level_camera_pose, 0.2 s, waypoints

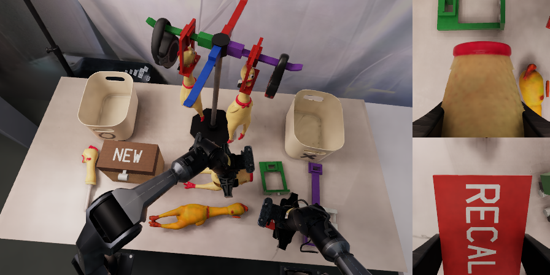R 255 812 106, 0 99 11, 35 -10 93, 69. L 107 758 239, 40 91 4, 3 3 -100, 53. Camera 902, 2 90 44, 100 -2 0
R564703276500599511535490593069 L527689310540591504503503400053

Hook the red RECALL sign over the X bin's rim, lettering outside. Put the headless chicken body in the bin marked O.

R567698281502598521535480592028 L519680309544589509510505401013
